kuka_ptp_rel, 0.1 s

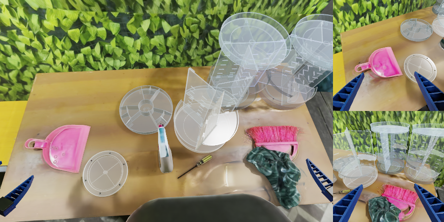R joints 54 -34 -58 -122 44 -56 18, 237 -427 231, 90 33 -27, 35 -94 0, 102. L joints 34 38 71 -130 -73 -82 -54, 242 407 213, 74 -34 -58, -41 -91 1, 102. Camera 128 5 754, 46 -3 -89, -6 -100 0

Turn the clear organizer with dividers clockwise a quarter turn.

R: PTP_REL {A1 -0.14, A2 -0.51, A3 -0.03, A4 0.24, A5 0.00, A6 -0.15, A7 -0.39}
